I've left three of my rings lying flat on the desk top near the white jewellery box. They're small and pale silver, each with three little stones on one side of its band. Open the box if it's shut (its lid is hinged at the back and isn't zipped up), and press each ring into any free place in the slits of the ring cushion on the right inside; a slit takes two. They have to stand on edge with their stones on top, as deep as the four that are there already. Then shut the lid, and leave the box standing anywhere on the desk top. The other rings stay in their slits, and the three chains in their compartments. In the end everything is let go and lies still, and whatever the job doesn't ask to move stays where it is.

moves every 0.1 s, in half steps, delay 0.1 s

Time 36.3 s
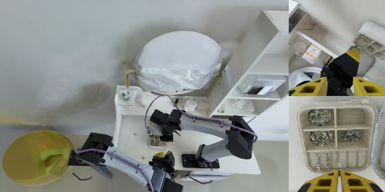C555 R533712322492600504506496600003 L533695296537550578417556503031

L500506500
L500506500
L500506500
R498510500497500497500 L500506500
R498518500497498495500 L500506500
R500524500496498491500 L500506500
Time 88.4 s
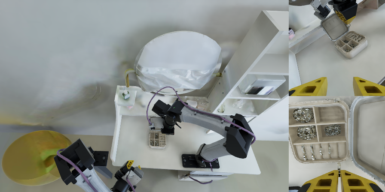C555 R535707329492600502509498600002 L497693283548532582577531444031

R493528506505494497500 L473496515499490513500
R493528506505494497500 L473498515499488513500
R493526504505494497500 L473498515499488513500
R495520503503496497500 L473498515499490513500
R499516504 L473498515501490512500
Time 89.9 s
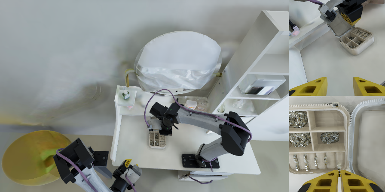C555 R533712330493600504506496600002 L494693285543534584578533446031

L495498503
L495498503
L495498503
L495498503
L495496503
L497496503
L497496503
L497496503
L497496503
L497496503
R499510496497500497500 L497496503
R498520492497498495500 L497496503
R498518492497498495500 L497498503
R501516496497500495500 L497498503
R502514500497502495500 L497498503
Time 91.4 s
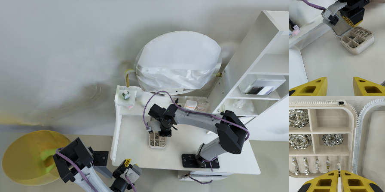C555 R533715329496600503504498600002 L494693285543535583578533447031

R504516499494502493500 L499498502
R504518499494502493500 L499498502
R504512499497502495500 L499498502
R504512499497502495500 L499498502
R505512497494502493500 L499498502
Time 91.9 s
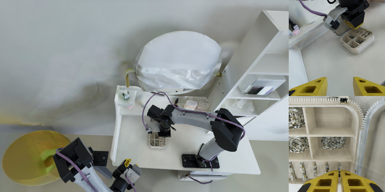C555 R533718329500600500504500600002 L494693285542535583578533447031

R505512497494502493500 L499498502
R505510497495502495500 L499498502
R505510497495502495500 L499498502
R505510497497502497500 L499498502
R505510497497502497500 L499498502
R505510497497502497500 L499498502
R505510497495502497500 L499498502
R505510497497502497500 L499496502
R505508497497502497500 L499496502
R505508497 L499498502
R505508497 L499498502
R505508497 L499498502
R505508497 L499498502
R505508497 L499498502
R502500500498502499500 L499496502
R500490502500500502500 L499496502
R500490502500500502506 L499496502
R500490502500500502506 L499498502
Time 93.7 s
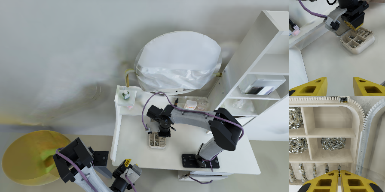C555 R533718329501600500504500600003 L494693285542535583578533447031

R500490502500502502505 L499498502
R500490502 L499498502
R500490502 L499498502
R500490502 L499498502
R499486502503502503500 L499498502
R499480502503500505500 L499496502
R495470505506500509500 L499496502
R493462506510500514500 L499498502
R492448508513500519500 L499498502
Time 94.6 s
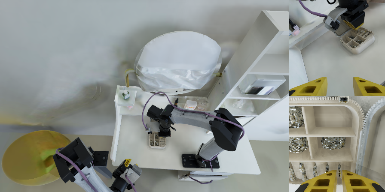C555 R533717329500600500504500600006 L494693285542535583578533447031

R490442509515502521500 L499498502
R497438503513506519517 L499498502
R502438500510512516517 L499498502
R508446500509524518519 L499498502
R509454502510534524510 L499498502
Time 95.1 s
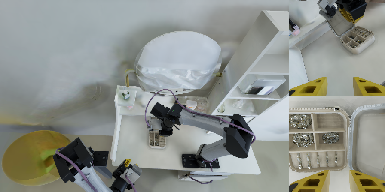C555 R533709329490599508506493600024 L494693285542535583578533447031

R508466506511540528512 L499498502
R510478508510544533507 L498498500
R505486513510546535510 L499498502
R500486518511548538506 L499498502
R495484520512548540508 L498498500
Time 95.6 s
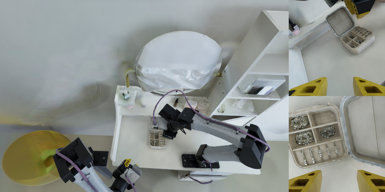C555 R537706328479597516528491595042 L494693285542535583578533447031

R494482524510548543505 L498498500
R492482527511548545508 L498496500
R490484527511548547505 L498496500
R490484525509546547507 L498496500
R488482528510546549505 L498496500
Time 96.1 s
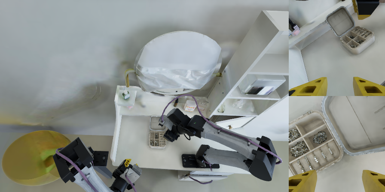C555 R539707328467590527554495584054 L494693285542535584578533447031

R487478530508544551507 L499498502
R485478530508544551505 L499496502
R485478530509542553507 L498498500
R483478531509540553505 L498496500
R483478533507540556507 L498496500
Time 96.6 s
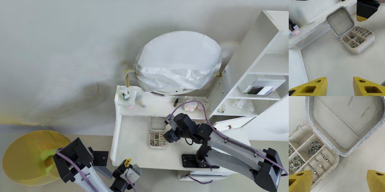C555 R541710330456581538573508568064 L494693285542535584578533447031

R484476535508540558505 L499498502
R480478538508538558507 L498498500
R478478538508536560505 L498498500
R475478539508526550500 L498496500
R470474538509518539500 L499496502
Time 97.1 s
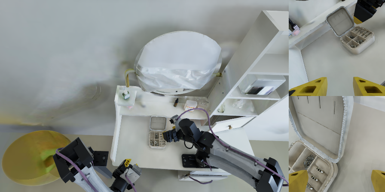C555 R542714333448569550583527550074 L494693285542535584578533447031

R468470537511510530500 L499496502
R469472532512506526500 L498498500
R476472527511504522500 L498496500
R478472526511504522500 L499496502
R479474524513504519500 L499496502
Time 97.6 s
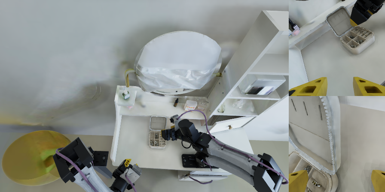C555 R540717336445565553583534545074 L494693285542535584578533447031

R479480524511504520500 L498498500
R482478521511504518500 L498496500
R482468521511504518500 L498496500
R482464519512502516500 L498496500
R484464518512502516500 L498496500
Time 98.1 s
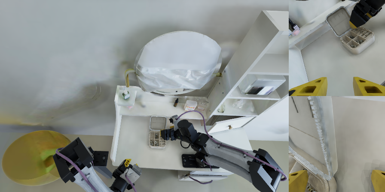C555 R539719337445564553583535544074 L494693285542535584578533447031

R485466516512502514500 L499496502
R487468515510502514500 L499496502
R487470513509502512500 L498498500
R487470513509502512500 L499498502
R487470513509502512500 L499498502
R487468515510502514500 L498498500
R487468515510502514500 L498498500
